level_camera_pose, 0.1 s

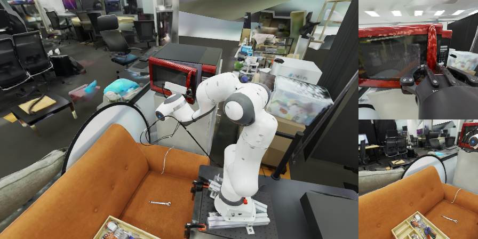R 59 589 1079, 47 0 88, 88 6 -47, 27. Camera 1416, 0 62 78, 100 0 0
R515647520547500588588506453027

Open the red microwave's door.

R502647508560500580580504440000
